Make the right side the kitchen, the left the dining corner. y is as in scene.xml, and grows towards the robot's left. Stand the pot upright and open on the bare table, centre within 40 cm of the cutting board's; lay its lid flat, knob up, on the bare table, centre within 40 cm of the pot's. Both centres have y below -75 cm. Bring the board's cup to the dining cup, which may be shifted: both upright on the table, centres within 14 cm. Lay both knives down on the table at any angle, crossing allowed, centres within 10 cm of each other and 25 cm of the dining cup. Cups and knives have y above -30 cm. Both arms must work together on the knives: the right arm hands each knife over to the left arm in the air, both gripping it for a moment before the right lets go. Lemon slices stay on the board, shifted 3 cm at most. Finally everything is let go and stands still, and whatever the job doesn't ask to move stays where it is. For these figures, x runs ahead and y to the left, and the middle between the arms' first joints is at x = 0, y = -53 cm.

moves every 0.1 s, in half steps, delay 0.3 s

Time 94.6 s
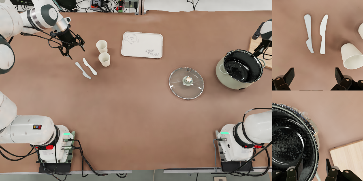C570 R698719401501600501563498578066e661594304 L419722390530589465576500565089e392599312

R488488497
R489504498
R489508498495498501500
R491508499495498501500
R492506502
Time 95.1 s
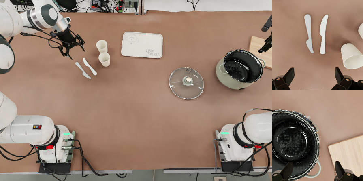C570 R698708401500600502563498577090e661591296 L419722390530589465576500565089e392599312

R495504504
R499504506
R503504506
R503502506
hold
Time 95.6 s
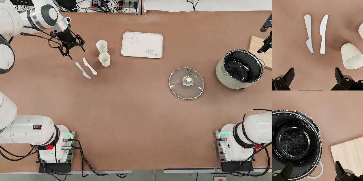C570 R696708400500600500562500578090e661592296 L419722390530589465576500566089e392599312

hold
hold
hold
hold
R497500498
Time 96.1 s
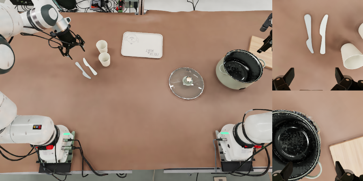C570 R697709401500600500563500578090e661592298 L419722390530589465576500566089e392599312

R497500498
R497500498
R497500498
R497500498
R497500498
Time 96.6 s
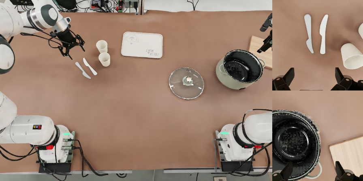C570 R697709401500600500563500578090e661592298 L419722390530589465576500566089e392599312

R497500498
hold
hold
hold
hold
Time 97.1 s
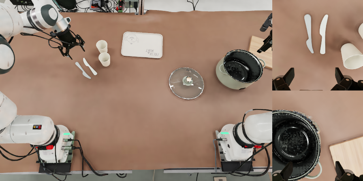C570 R697709401500600500563500578090e661592298 L419722390530589465576500566089e392599312

hold
hold
hold
hold
hold
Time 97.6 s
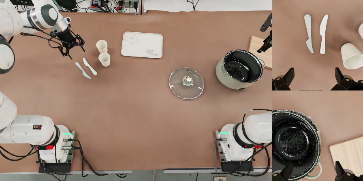C570 R697709401500600500563500578090e661592298 L419722390530589465576500566089e392599312

done
